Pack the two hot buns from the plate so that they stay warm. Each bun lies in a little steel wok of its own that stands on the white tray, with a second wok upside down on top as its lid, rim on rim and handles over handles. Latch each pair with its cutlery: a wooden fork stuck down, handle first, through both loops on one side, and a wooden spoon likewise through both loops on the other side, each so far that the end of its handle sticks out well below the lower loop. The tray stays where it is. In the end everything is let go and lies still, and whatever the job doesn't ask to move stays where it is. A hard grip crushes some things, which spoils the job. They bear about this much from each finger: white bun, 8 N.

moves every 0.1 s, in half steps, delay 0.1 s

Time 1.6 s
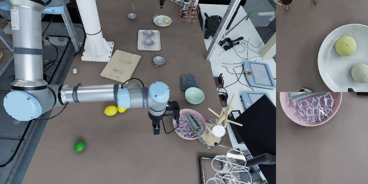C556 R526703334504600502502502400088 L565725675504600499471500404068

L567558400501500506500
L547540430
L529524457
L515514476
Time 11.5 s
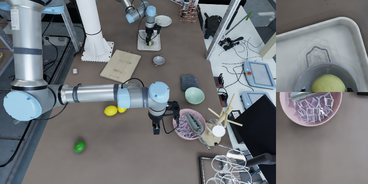C556 R526703334504600502502502400088 L528749558500600500471500404064

hold
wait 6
L502468504
L503436506
L516414553
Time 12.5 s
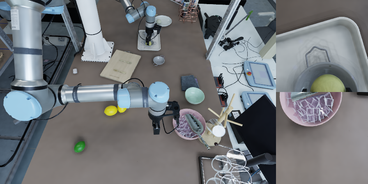C556 R526703334504600502502502400088 L528749558500600500471500404062

L531402601
L545420650
L555438685
L559460705
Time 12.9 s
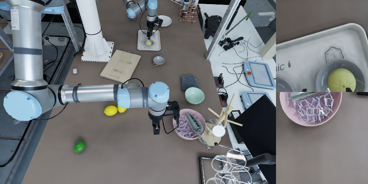C556 R526703334504600502502502400088 L530739565500600500471500404062

L562476717
L564484720
L565490724
L565492724
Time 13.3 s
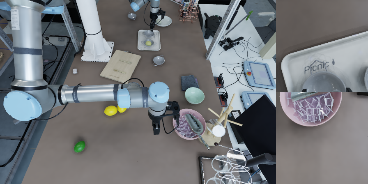C556 R526703334504600502502502400088 L538734593500600500471500404062

L565494726
L565494726
L565496728
L560496715
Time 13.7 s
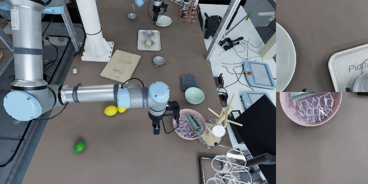C556 R526703334504600502502502400088 L546733620500600500471500404062

L557496703
L547496670
L540496641
L527498596
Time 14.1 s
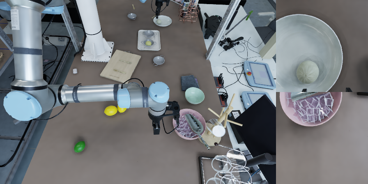C556 R526703334504600502502502400088 L553733642500600500471500404062

L517498561
L510500533
L504500518
L503500508
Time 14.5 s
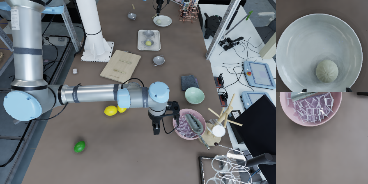C556 R526703334504600502502502400088 L556733653500600500471500404062

L500500504
hold
hold
hold
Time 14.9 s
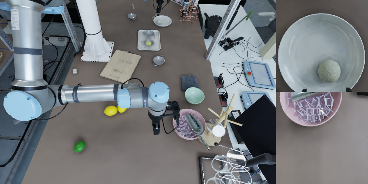C556 R526703334504600502502502400088 L556733654500600500471500404062

hold
L512522485500500500490
L523544473500500500490
L523560471500500500490
L519570476
L512556485
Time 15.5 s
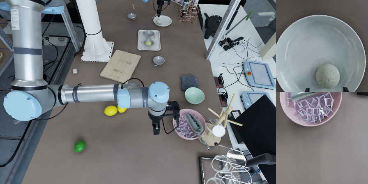C556 R526703334504600502502502400088 L558737652500600500471500404053

L507538491
L503522494
L502512496
L502506496
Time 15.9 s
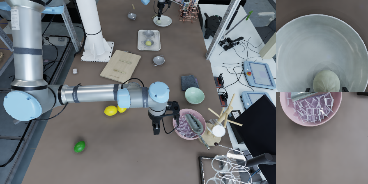C556 R526703334504600502502502400088 L559742651500600500471500404052

L500504498
hold
hold
hold
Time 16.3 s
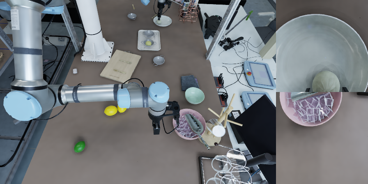C556 R526703334504600502502502400088 L559743651500600500471500404052

hold
L500500500
L500502500
L500504500
L500506500
L500508500
L502508500
L502508500
L502508500
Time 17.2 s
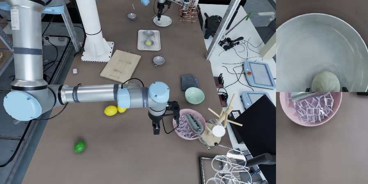C556 R526703334504600502502502400088 L559744651500600500471500404052

L500508500
L500508500
L500508500
L500508500
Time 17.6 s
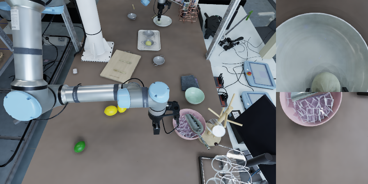C556 R526703334504600502502502400088 L559744651500600500471500404052

L500508500
L500508500
L500508500
L500508500
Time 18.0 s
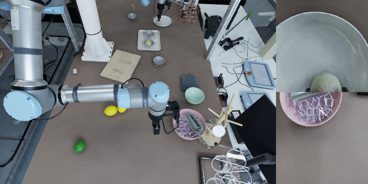C556 R526703334504600502502502400088 L559745651500600500471500404052

L500508498
L500508498
L502508500
L502508500
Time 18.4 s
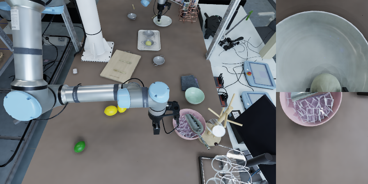C556 R526703334504600502502502400088 L559746650500600500471500404052

L502508500
L500510500
L500510500
L500508500
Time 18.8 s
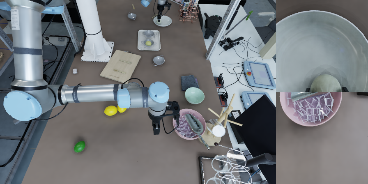C556 R526703334504600502502502400088 L559747650500600500471500404052

L500506500
L500504500
hold
L500504500
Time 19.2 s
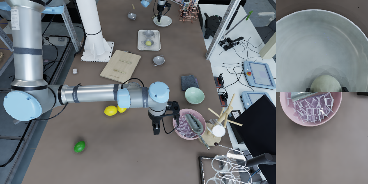C556 R526703334504600502502502400088 L559748650500600500471500404052

hold
hold
L500502500
hold
L500502500
hold
L500504500
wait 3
L500502500
